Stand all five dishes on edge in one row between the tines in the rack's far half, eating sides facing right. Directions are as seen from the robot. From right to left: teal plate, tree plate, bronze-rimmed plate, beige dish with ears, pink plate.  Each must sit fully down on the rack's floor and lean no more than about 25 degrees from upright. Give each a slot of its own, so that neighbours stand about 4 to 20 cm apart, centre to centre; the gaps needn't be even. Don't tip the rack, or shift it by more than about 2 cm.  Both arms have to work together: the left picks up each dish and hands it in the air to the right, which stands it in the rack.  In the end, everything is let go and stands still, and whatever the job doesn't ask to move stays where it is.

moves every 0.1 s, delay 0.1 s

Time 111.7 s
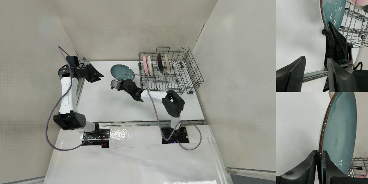C559 R471691393434523571533423555007 L440666381545567559569432524032

R506425513504501518494 L499512490492501501500
R503424508506501518494 L498511491492501501500
R501428504507501518494 L499511492492501501500
R499432502507501517494 L498509494493500500500
R506423507507502519494 L498507497495500500500
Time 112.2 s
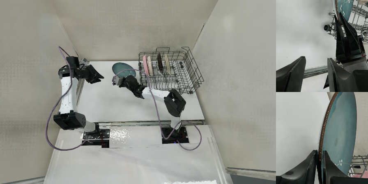C559 R473688397434525571534426558007 L440667379546570555570433526032

R506423507507502518494 L498504498497499500500
R505423506508501518494
R504425505509502518494
R509417507508502520494 L499499501
R507421506508502519494 L499499502
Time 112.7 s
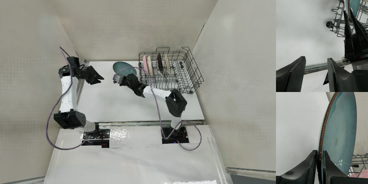C559 R474686398434525571536427559007 L440669377546572552570434529032

R506423505508502519494
R504425504509502518494
R509418506508502519494
R508421506508502518494
R507422505508502518494
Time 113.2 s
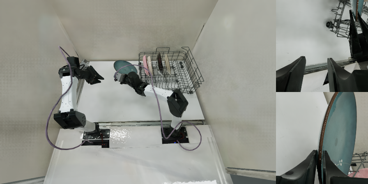C559 R476682400434525571538429559007 L440669378546572552570434529032

R505425503509502518494
R503429500509501517494
R511421503508502519494
R511422502508502519494
R510421503508502519494
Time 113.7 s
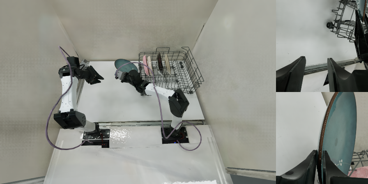C559 R478680401435525572539430560007 L440669378545572553570435529032

R507422502510502518494
R502427500510501517494
R510420501509502518494
R511423501508502518494
R510426501509502517494
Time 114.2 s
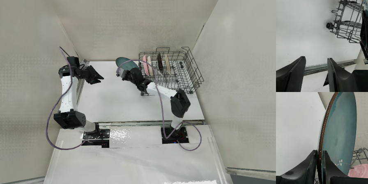C559 R480674402435523573543432560007 L440669378545572553570435529032

R518427504507503517494
R514441503506502514494
R522442505503503514494
R529439505502503514494
R535434505501504516494
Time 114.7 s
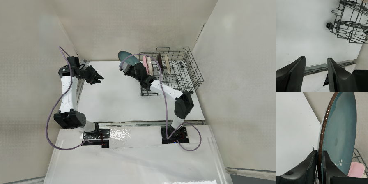C559 R486663405436517575550435557007 L440669378545572553570435529032

R528436502503503515494
R530435501503503516494
R531438500502503515494
R535441501500503516494
R527449499501502514494
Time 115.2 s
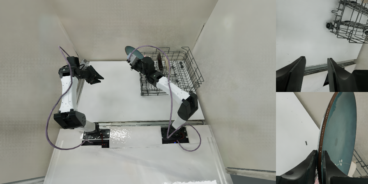C559 R498653408439515578559442557007 L440669378545572553570435529032

R531450500501503514494
R533451501501503514494
R538449503500503515494
R530451500502502513494
R532450501503503513494
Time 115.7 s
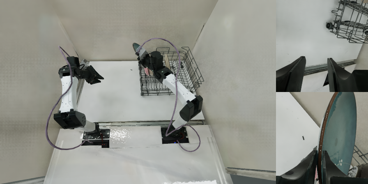C559 R511647411443516581567451557007 L440669378545572553570435529032

R533452500503502513494
R537452501503502514494
R527456499504501513494
R531456500504502513494
R532456501504502513494
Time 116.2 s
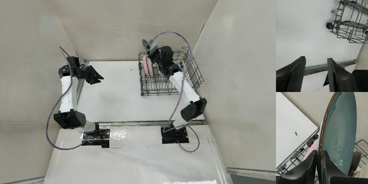C559 R526642415449516584574459553007 L440669378545572553570435529032

R536455502503502514494
R526457499504501512494
R530460501504502512494
R530465502503502512494
R534468503502501513494
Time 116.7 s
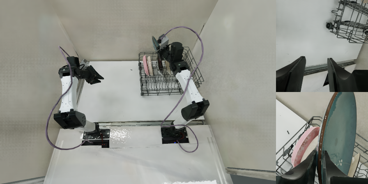C559 R540637418453515587581468549007 L440669378545572553570435529032

R525469502503500511494
R528471505502501511494
R528475507501501512494
R532479510500500513494
R522485510500499511494
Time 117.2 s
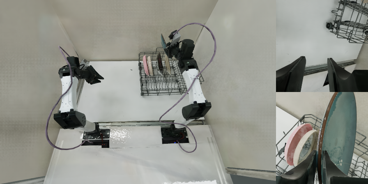C559 R555632419457513589586477545007 L440669378545572553570435529032

R525493514498501511494
R526497515496500512494
R530497516495500514494
R522494513497499512494
R525497514497500513494
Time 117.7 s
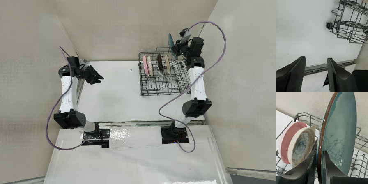C559 R568633423460515590590489542007 L440669378545572553570435529032

R524500515496500514494
R527503518495499517494
R518501515497498514494
R520508517495499515494
R519511518495499516494
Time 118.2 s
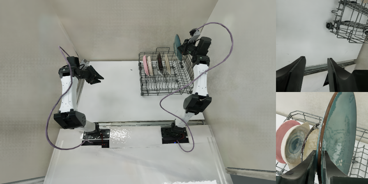C559 R582638428463517591593504537007 L440669378545572553570435529032

R520511521495498517494
R516516524494497518494
R514516524495498517494
R509512521496498516494
R504506517498497514494
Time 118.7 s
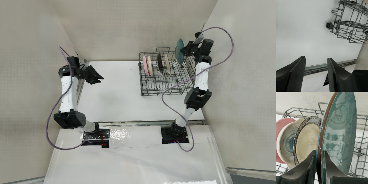C559 R591649435463523590592523532007 L440669378545572553570435529032

R499496512501496511494
R498492511502496510494
R497491509503496509494
R497492510503496508494
R497496510502497508494
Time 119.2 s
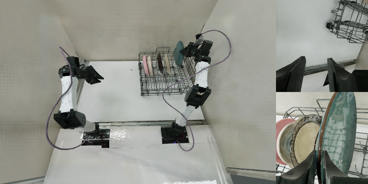C559 R593654438461524589589533530007 L440669378545572553570435529032

R498498510501497508494
R498499509500497508494
R498499509501497508494
R498496507501497507494
R497493506502497506494
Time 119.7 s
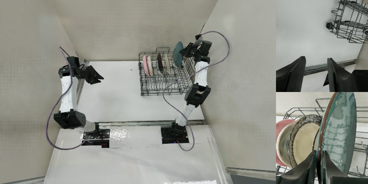C559 R593657441460524588588537529007 L440669378545572553570435529032

R496491504502497505494
R496490504503497505494
R496490503503497505494
R496491503503497505494
R496492503502497504494
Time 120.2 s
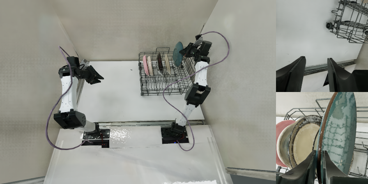C559 R593657441460524588587539530007 L440669378545572553570435529032

R497493503502498503494
R499496502
hold
hold
R501503499
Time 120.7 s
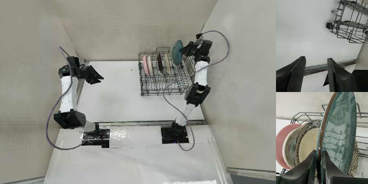C559 R592655442456520588585541533007 L440669378545572553570435529032

R501503499
R501503500
R501503500
R501503500
R501503500
R501503500
R501503500
R500511500498501499494
R500519500497502498494
R500528500497503498494
R499532499498503497494
R499527498500503496494
R498516496504502495494
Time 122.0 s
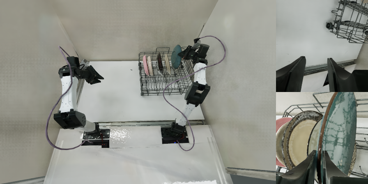C559 R593668443459526587585544527007 L440669378545572553570435529032

R495505496508500493494
R493499496510499492494
R490497496510498490494
R488495496510498489494
R487489496510498490494
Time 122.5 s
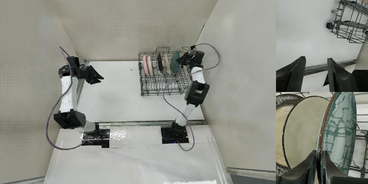C559 R594683442461530587588542524007 L440669378545572553570435529032

R487488496509498489494
R487485496509498489494
R489488495508499489494
R489489495507499491494
R490490495505499492494
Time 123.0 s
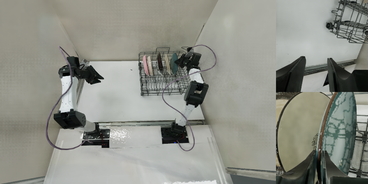C559 R592686443463530588590533527007 L440669378545572553570435529032

R491492495504499492494
R491494495504499492494
R490496494503499492494
R490497494503500492494
R492496494502500494494
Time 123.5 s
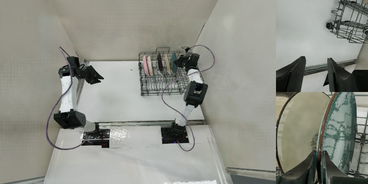C559 R590687443464530588592527529007 L440669378545572553570435529032

R494496494502500495494
R495495495501500496494
R495495495501500497494
R495495495501500497494
R495495495501500497494
R496495495501500497494
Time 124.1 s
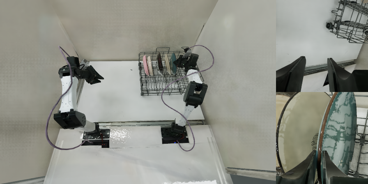C559 R589688443465530589593524529007 L440669378545572553570435529032

R497495495
R499495497
R499495498
R499496499
R499496500
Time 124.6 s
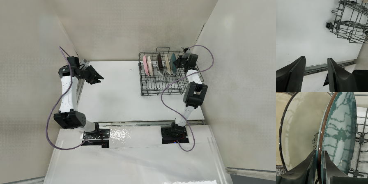C559 R589687441466531589593521529007 L440669378545572553570435529032

R499496500
R499497500
R499497500
R499497500
R499497501
R499497501
R499497501
R499497501
R499497501
R499497501500499500518
R499497501500499500518
R499497501500499500517
R500511499496500501500
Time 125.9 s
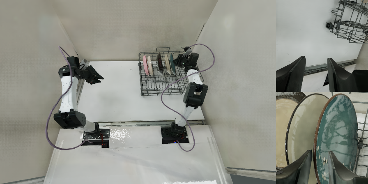C559 R589681442465525590593518531023 L440669378545572553570435529032

R501531498491501502500
R502541498488501503500
R501540498488501503500
R505531493489501502500
R509519488490501502500
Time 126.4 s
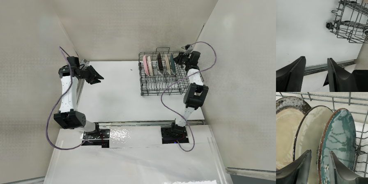C559 R588678442465524590593517532024 L440669378545572553570435529032

R513497481493501501530
R517476477497501501530
R518454471500501500522
R516432465504501499500
R509432473507500498500
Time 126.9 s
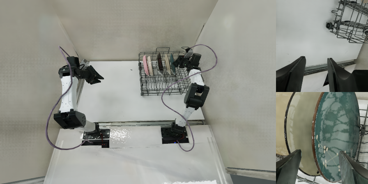C559 R592683436465535587593525528054 L440669378545572553570435529032

R503433473507499498500
R501443474505499499500
R502463480
R503473484
R503479489
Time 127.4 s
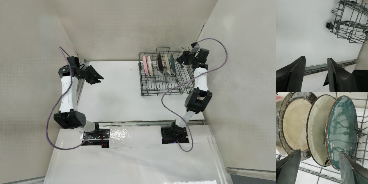C559 R592667429464532588593523529054 L440669378545572553570435529032

R502480492503500499500
R503478493505500498500
R503477494505500498500
R503477495505500498500
R502481496505500498500
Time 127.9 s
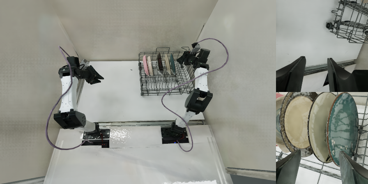C559 R593665427464532588593524529054 L440669378545572553570435529032

R501489498503500499500
hold
R501506502
R501507503
R501507503
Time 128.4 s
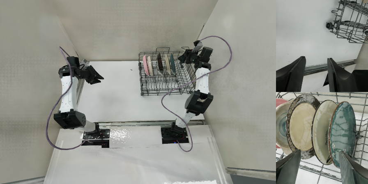C559 R593660426465529589593521530054 L440669378545572553570435529032

R501507503
R501507503
R501507503
R501507503
R501507503
R501507503
R501506502
R501505501
R500503500
R500502500
hold
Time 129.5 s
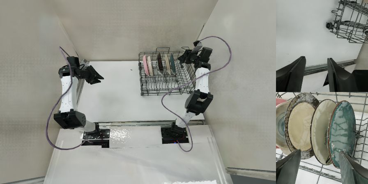C559 R593661427464529589593521530054 L440669378545572553570435529032

hold
hold
hold
hold
hold
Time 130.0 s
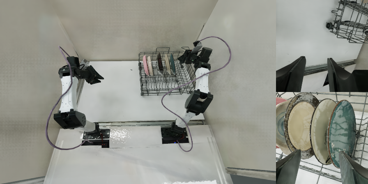C559 R593661427465529589593521530054 L440669378545572553570435529032

hold
hold
hold
hold
hold
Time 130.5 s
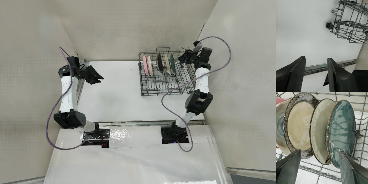C559 R593661427465530589593521530054 L440669378545572553570435529032

hold
hold
hold
hold
hold
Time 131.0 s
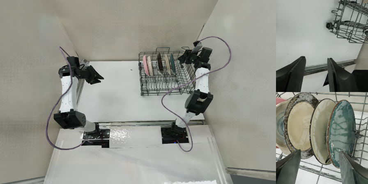C559 R593661427465530589593521530054 L440669378545572553570435529032

done
